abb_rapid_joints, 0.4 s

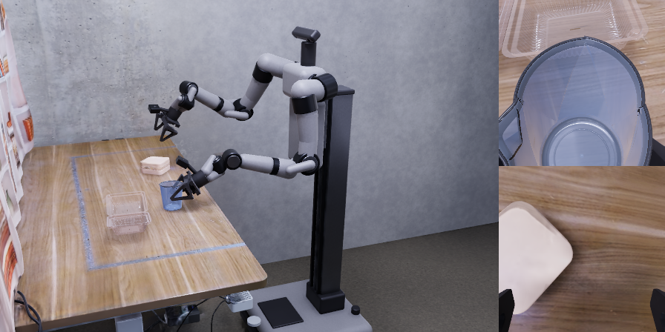R joints -15 26 1 -118 35 90 19, 581 -286 151, 56 -19 -81, 8 -96 28, 89. L joints 8 10 -5 -115 4 43 -3, 620 160 53, 87 -13 -48, -16 -99 -1, 61. Torso joints 699. Base. Camera 946 1877 791, -32 -88 -34, -94 34 0
T_ROB_R: MoveAbsJ [-15.3,25.9,0.8,-117.6,34.7,89.8,19.5], vmax, fine, tool0;
T_ROB_R: g_MoveTo 89.3;
T_ROB_L: MoveAbsJ [7.7,9.8,-5.0,-115.3,4.3,43.0,-3.2], vmax, fine, tool0;
T_ROB_L: g_MoveTo 61.1;
Set_torso [698.8];
Set_base [0.0,0.0,0.0];

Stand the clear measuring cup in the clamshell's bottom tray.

T_ROB_R: g_MoveTo 89.2;
T_ROB_L: MoveAbsJ [7.4,9.6,-5.1,-115.3,4.2,43.0,-3.2], vmax, fine, tool0;
T_ROB_L: g_MoveTo 57.6;
Set_base [-0.2,0.1,0.0];
